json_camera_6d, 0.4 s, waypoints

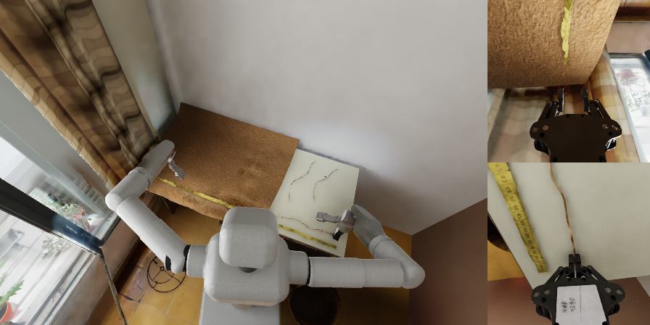R 476 380 1375, -3 51 86, 48 -75 46, 2. L -457 49 1407, -38 37 85, -36 79 -50, 29. Camera 1366, 3 -52 -85
{"right": {"position": [0.476, 0.380, 1.375], "rotation": [-0.879, -0.423, 0.220, 0.476, -0.747, 0.465], "gripper": 0.002}, "left": {"position": [-0.457, 0.049, 1.407], "rotation": [0.854, 0.492, 0.169, -0.356, 0.789, -0.500], "gripper": 0.029}}

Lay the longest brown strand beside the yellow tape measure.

{"right": {"position": [0.485, 0.383, 1.372], "rotation": [-0.879, -0.420, 0.226, 0.477, -0.744, 0.469], "gripper": 0.020}, "left": {"position": [-0.457, 0.049, 1.407], "rotation": [0.854, 0.492, 0.168, -0.356, 0.789, -0.501], "gripper": 0.030}}
